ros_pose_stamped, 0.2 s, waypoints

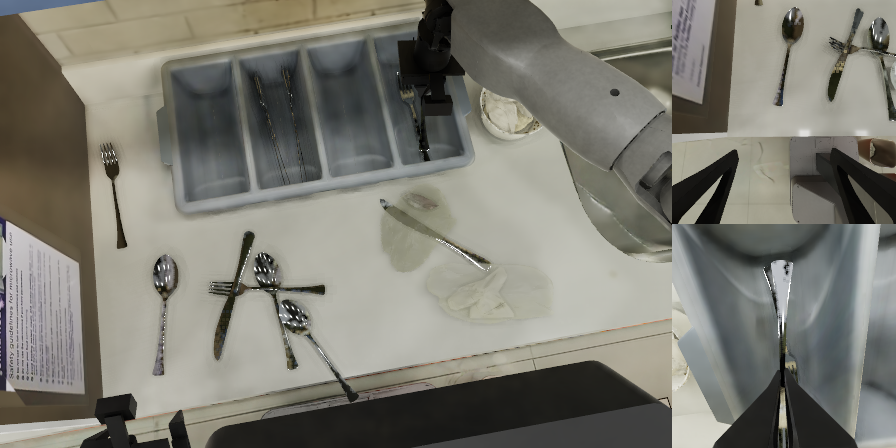R 661 -196 93, -8 3 -100, 12 99 2, 4. L 186 303 110, 57 -1 -82, 1 -100 1, 89. Camera 177 33 991, 29 -5 -96, -16 -99 0
right_pose: {position: {x: 0.6610, y: -0.1961, z: 0.0927}, orientation: {x: -0.060, y: -0.997, z: -0.014, w: 0.042}}
right_gripper: {position: 0.0044}
left_pose: {position: {x: 0.1861, y: 0.3031, z: 0.1096}, orientation: {x: 0.955, y: 0.004, z: 0.298, w: 0.004}}
left_gripper: {position: 0.0894}

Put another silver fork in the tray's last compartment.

right_pose: {position: {x: 0.6613, y: -0.1908, z: 0.0563}, orientation: {x: -0.057, y: -0.997, z: 0.011, w: 0.049}}
right_gripper: {position: 0.0000}
